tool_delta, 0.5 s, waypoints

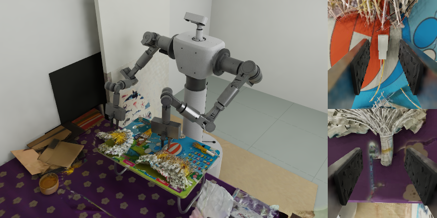R -376 1378 1770, -13 97 -18, -80 0 60, 45. L 11 1153 1307, -1 100 1, -92 -1 40, 31. Camera 1466, 0 56 83, 100 0 0

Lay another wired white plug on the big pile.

R503502499499499500499 L501499512500500504493
